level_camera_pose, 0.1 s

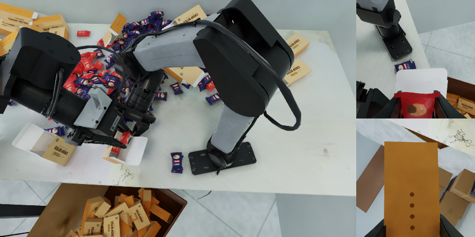R -149 462 168, -45 48 -75, 84 52 -18, 40. L -116 371 137, 71 67 -23, -30 -1 -95, 29. Camera 599, -1 90 44, 100 1 0
R463616292455548425584552482040 L471593284571567477470499405029

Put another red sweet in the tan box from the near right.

R463616292455548425584552482039 L473592283572565475467500406018
